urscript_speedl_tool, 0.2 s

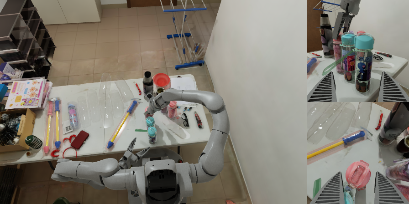R -41 1260 716, -26 92 30, 76 1 65, 82. L -93 1330 482, 54 24 80, 83 -1 -56, 114. Camera 1472, -1 84 54, 100 1 0

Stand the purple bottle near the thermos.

speedl(in_tool([-0.005, 0.009, -0.135, 0.00, 0.00, 0.00]), a=5) # right
rq_move(76) # right
speedl(in_tool([0.000, 0.000, 0.000, 0.00, 0.00, 0.00]), a=5) # left
rq_move(11) # left
